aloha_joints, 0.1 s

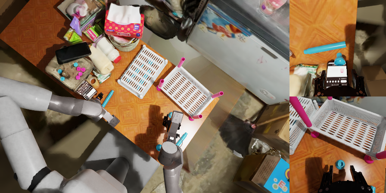R joints 18 24 -42 -106 61 56 -45, 461 -58 77, 60 22 -77, 35 -94 0, 46. L joints 79 118 -48 -126 6 61 -66, 286 328 82, 4 34 -94, -99 10 0, 70. Camera 346 38 1150, 11 8 -99, 60 -80 0
[1.382, 2.059, -0.830, -2.197, 0.097, 1.057, -1.148, 1.00, 0.306, 0.415, -0.729, -1.857, 1.063, 0.982, -0.788, 0.65]

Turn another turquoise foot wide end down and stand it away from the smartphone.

[1.387, 2.068, -0.824, -2.198, 0.098, 1.066, -1.142, 1.00, 0.306, 0.415, -0.729, -1.857, 1.063, 0.982, -0.788, 0.66]
